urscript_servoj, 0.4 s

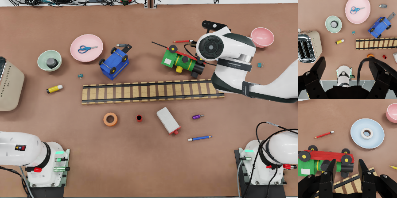R joints 7 -14 34 -139 -41 138 89, 452 -245 273, 57 -23 -79, -33 -94 5, 45. L joints -4 -3 -2 -82 0 79 -6, 513 482 540, 0 0 -100, -1 -100 0, 87. Camera -94 16 1035, 36 1 -93, -1 -100 -1
servoj([0.1262, -0.2367, 0.6013, -2.4261, -0.7070, 2.4074, 1.5472]) # right
rq_move(125) # right
servoj([-0.0719, -0.0483, -0.0327, -1.4347, 0.0002, 1.3863, -0.0964]) # left
rq_move(1) # left

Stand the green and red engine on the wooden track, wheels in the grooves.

servoj([0.0980, 0.1312, 0.8220, -2.3461, -1.2988, 2.1990, 2.2471]) # right
